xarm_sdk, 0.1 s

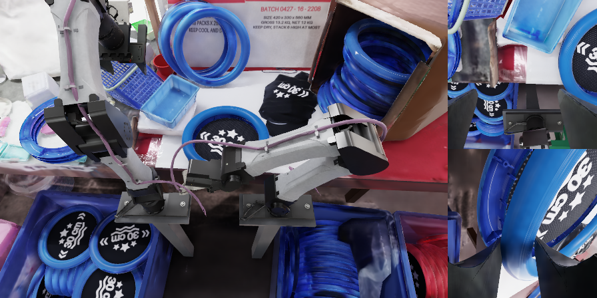R 102 -42 68, 53 18 -83, 80 20 56, 33. L 274 234 318, 47 0 -88, -1 -100 -1, 87. Camera -261 -54 762, 53 4 -84, 3 -100 -3
right.set_servo_cartesian([102.0, -41.9, 68.4, 145.7, -2.3, 105.7])
right.set_gripper_position(327)
left.set_servo_cartesian([274.4, 233.9, 318.5, -179.6, -27.9, -0.7])
left.set_gripper_position(850)

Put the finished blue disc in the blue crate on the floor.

right.set_servo_cartesian([107.3, -46.4, 68.7, 144.6, -0.5, 105.0])
right.set_gripper_position(0)
